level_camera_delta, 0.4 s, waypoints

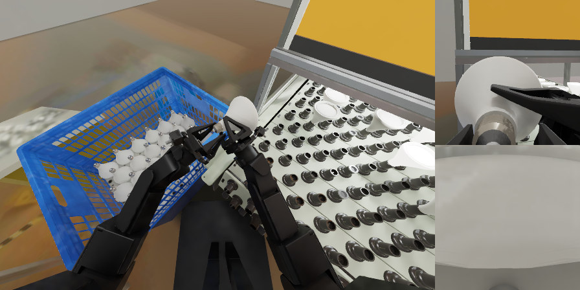R 19 293 240, -58 -42 70, -28 91 31, 52. L -1 293 211, 79 -29 54, 57 -1 -82, 46. Base. Camera 587, 0 87 49, 100 0 0

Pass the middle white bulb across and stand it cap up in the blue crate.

R500500500500500500464 L499501503500500500499 B500500500
